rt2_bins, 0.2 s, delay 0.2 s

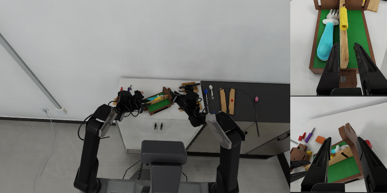R 488 -101 138, 86 42 -28, 24 -82 -52, 38. L 450 45 73, 44 -83 -34, -88 -47 1, 23. Camera -84 50 927, 56 2 -83, 3 -100 0

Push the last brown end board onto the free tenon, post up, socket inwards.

0 137 120 130 147 140 110 161 123 147 125 136 136 153 134
